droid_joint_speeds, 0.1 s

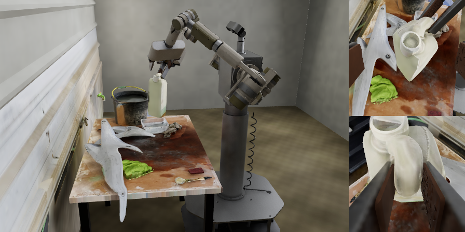R joints 35 93 -84 -87 -56 -131, 463 182 474, 45 56 -69, 76 -65 -3, 22. L joints -39 31 -90 -138 83 30, 475 295 543, 20 -70 -69, -96 -28 1, 84. Camera 565 1775 835, -10 -93 -34, -99 11 0

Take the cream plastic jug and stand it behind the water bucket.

[-0.03, -0.04, 0.02, -0.03, 0.03, 0.07, 1.00, -0.01, 0.00, 0.03, 0.01, 0.05, 0.01, 0.00]
